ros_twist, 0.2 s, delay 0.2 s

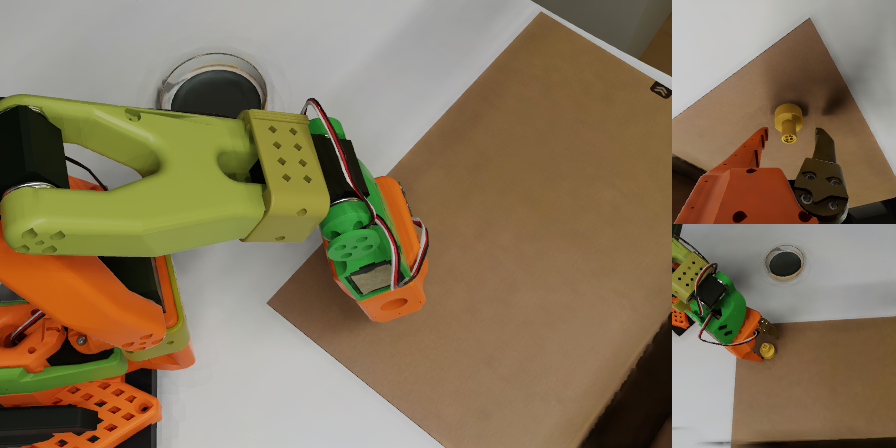R 172 38 28, 26 5 -96, -17 99 0, 38. Camera 119 -178 536, 3 45 -89, 100 -8 -1

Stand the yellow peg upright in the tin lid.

twist: {linear: {x: -0.002, y: 0.014, z: -0.005}, angular: {x: 0.01, y: -0.02, z: 0.08}}
gripper: {position: 0.022}
